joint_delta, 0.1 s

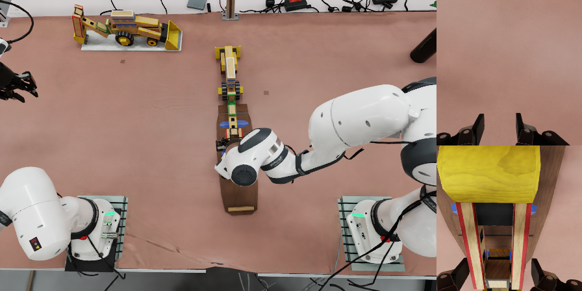R joints 42 26 27 -124 -79 137 -52, 301 -7 74, 58 5 -81, -6 100 2, 80. L joints -59 -67 66 -136 57 91 -45, 391 705 271, 0 0 -100, 42 -91 1, 44. Camera -49 27 1057, 31 3 -95, 0 -100 -3

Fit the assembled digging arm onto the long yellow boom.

R499462513479525488492499 L500500500500500500500501
